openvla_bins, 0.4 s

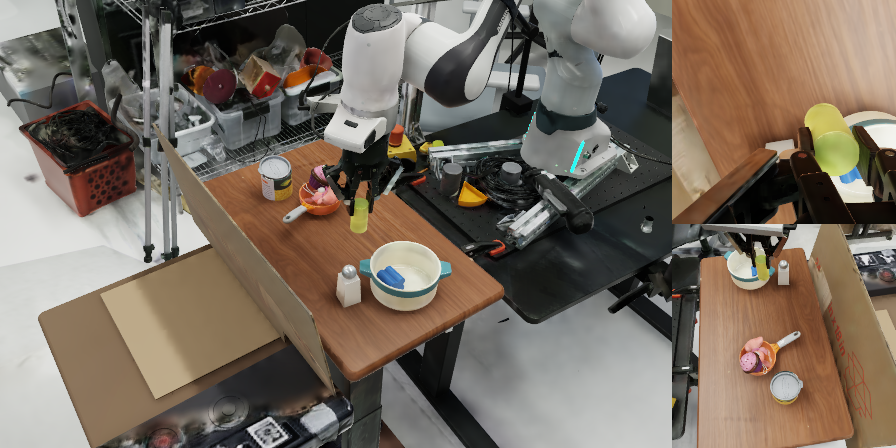R 42 -31 1112, -5 74 67, 96 -14 23, 30. Camera 854, 1 -75 -66

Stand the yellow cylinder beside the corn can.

92 107 151 128 127 128 1
